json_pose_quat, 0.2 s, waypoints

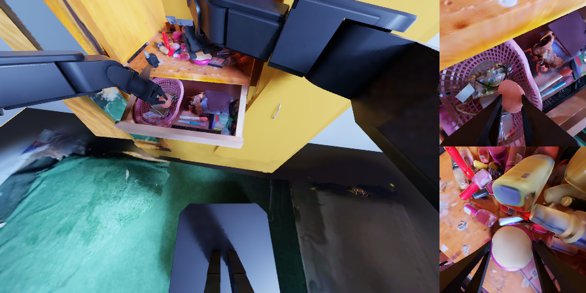R 731 89 24, 55 24 -80, 44 -90 4, 68. L 608 240 -71, 40 -38 -84, -61 -79 7, 28. Base. Camera 217 26 247, 50 0 -87, 0 -100 0
{"right": {"position": [0.731, 0.089, 0.024], "rotation": [0.053, -0.922, -0.221, -0.313], "gripper": 0.068}, "left": {"position": [0.608, 0.240, -0.071], "rotation": [0.124, 0.910, -0.299, 0.258], "gripper": 0.028}, "base": [0.000, 0.000, 0.000]}

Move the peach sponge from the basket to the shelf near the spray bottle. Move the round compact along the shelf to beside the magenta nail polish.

{"right": {"position": [0.730, 0.090, 0.027], "rotation": [0.050, -0.924, -0.220, -0.309], "gripper": 0.027}, "left": {"position": [0.608, 0.250, -0.042], "rotation": [0.098, 0.925, -0.274, 0.244], "gripper": 0.018}}
